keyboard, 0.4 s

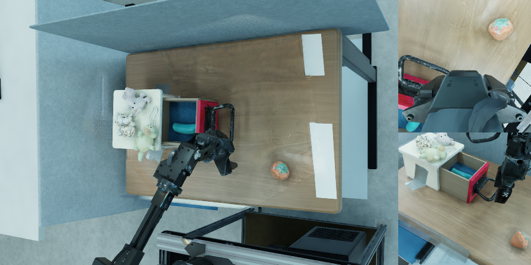R -398 810 -46, -2 100 -7, 37 -5 -93, 51. Camera 913, -50 87 0, 87 50 0

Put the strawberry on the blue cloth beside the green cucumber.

> d38 f18 s18 i2 q7
